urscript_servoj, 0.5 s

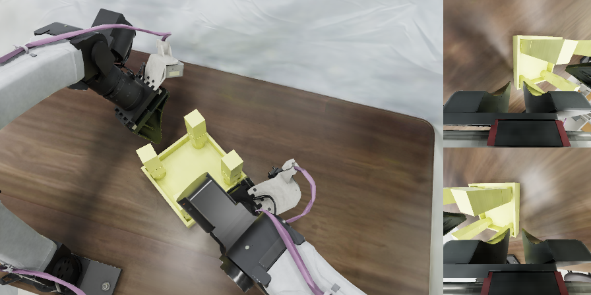R joints 62 90 57 -35 22 95, 193 17 78, 50 14 -86, -50 -76 -41, 28. L joints -2 103 73 -55 32 25, 307 194 79, 7 -53 -85, -50 -75 43, 29. Camera 83 -15 683, 36 10 -93, 27 -96 0
servoj([1.0808, 1.5648, 0.9957, -0.6151, 0.3836, 1.6667]) # right
rq_move(172) # right
servoj([-0.0361, 1.7907, 1.2732, -0.9592, 0.5509, 0.4446]) # left
rq_move(171) # left

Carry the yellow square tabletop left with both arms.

servoj([1.0560, 1.6067, 0.9533, -0.5200, 0.3716, 1.6415]) # right
rq_move(173) # right
servoj([-0.0676, 1.8122, 1.2172, -0.8679, 0.5486, 0.4163]) # left
rq_move(174) # left
